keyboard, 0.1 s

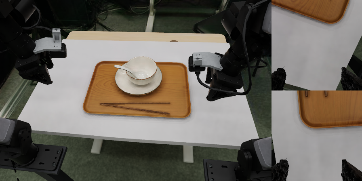R 191 438 350, -27 96 2, 17 3 99, 64. L -290 402 407, 20 98 4, 23 0 -97, 70. Camera 560, -5 78 63, 100 6 0

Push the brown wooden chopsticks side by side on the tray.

R> a9 f3 w1 x8 L> x1
